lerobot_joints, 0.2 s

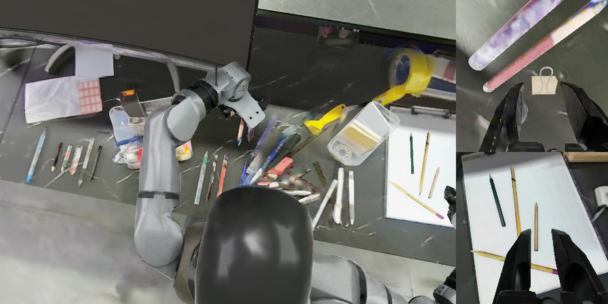R joints 21 -70 -39 14 58 47 24, 217 -456 83, 68 -18 -71, -24 -97 1, 19. L joints -103 28 -121 41 -33 -7 -62, 337 73 20, -2 -1 -100, -80 61 1, 38. Camera 64 39 748, 22 4 -98, 18 -98 0
{"right_j1.pos": 21.0, "right_j2.pos": -70.2, "right_j3.pos": -38.9, "right_j4.pos": 14.1, "right_j5.pos": 57.8, "right_j6.pos": 46.9, "right_j7.pos": 24.0, "right_grip.pos": 23, "left_j1.pos": -102.8, "left_j2.pos": 28.0, "left_j3.pos": -120.8, "left_j4.pos": 41.1, "left_j5.pos": -32.8, "left_j6.pos": -7.3, "left_j7.pos": -62.3, "left_grip.pos": 46}

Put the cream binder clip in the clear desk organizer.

{"right_j1.pos": 21.0, "right_j2.pos": -70.2, "right_j3.pos": -38.9, "right_j4.pos": 14.1, "right_j5.pos": 57.8, "right_j6.pos": 46.9, "right_j7.pos": 24.0, "right_grip.pos": 24, "left_j1.pos": -101.1, "left_j2.pos": 26.9, "left_j3.pos": -121.2, "left_j4.pos": 43.0, "left_j5.pos": -32.2, "left_j6.pos": -8.0, "left_j7.pos": -61.8, "left_grip.pos": 46}
